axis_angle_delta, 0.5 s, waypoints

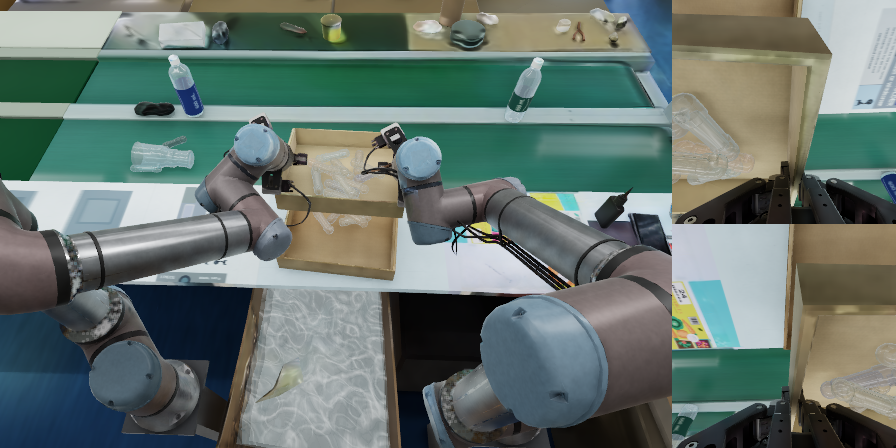R 506 -160 224, 59 -3 -81, 5 100 0, 9. L 538 136 222, 59 -3 -81, 6 100 1, 9. Camera -159 -32 1011, 54 4 -84, 4 -100 -2

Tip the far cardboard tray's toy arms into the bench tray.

right position: -4.1 0.5 -0.6; rotation: 0.05 0.99 -0.14 2.2; gripper: 0.0
left position: -3.9 0.4 -0.6; rotation: -0.09 0.98 -0.17 2.4; gripper: 0.0
